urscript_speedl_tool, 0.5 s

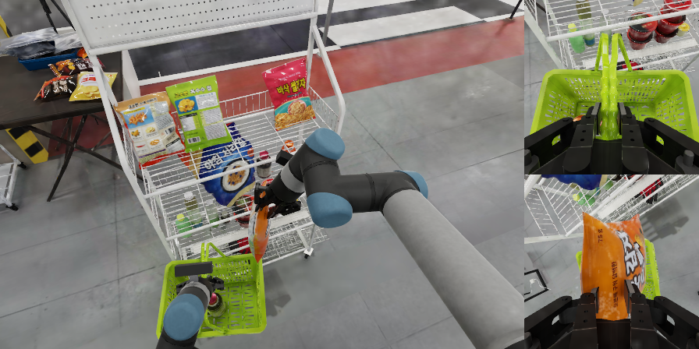R 9 666 446, -43 90 3, 89 43 -16, 26. L -172 864 333, -5 81 58, 99 -1 10, 19. Camera 1634, 0 76 66, 100 0 0

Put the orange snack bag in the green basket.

speedl(in_tool([-0.168, 0.066, 0.129, 0.15, -0.09, -0.33]), a=5) # right
rq_move(255) # right
speedl(in_tool([0.000, 0.000, 0.000, 0.00, 0.00, 0.00]), a=5) # left
rq_move(254) # left
